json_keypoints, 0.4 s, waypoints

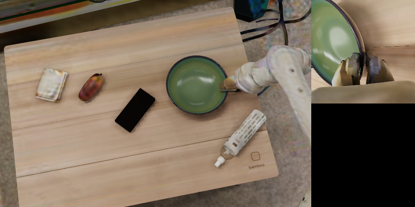R 568 -334 49, 15 50 -85, -25 -81 -52, 7. Camera 243 -26 1250, 26 -7 -96, -24 -97 0
{"arm": {"points": [550.7, -394.7, 150.9, 571.8, -323.2, 55.9, 564.8, -345.5, 41.5]}}

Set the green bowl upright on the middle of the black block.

{"arm": {"points": [550.7, -375.7, 184.6, 572.4, -307.0, 88.2, 567.5, -323.3, 77.6]}}
